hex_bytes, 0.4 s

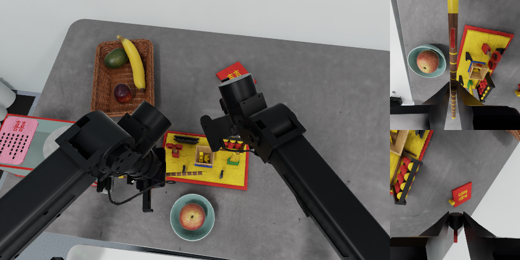R 102 563 291, -2 80 60, -38 -56 74, 19. L -70 558 124, 26 97 1, -5 0 100, 7. Camera 765, 0 92 38, 100 0 0

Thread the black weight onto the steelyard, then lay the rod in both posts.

8E683660D6C972C4A7EDC800800800800800800FFF
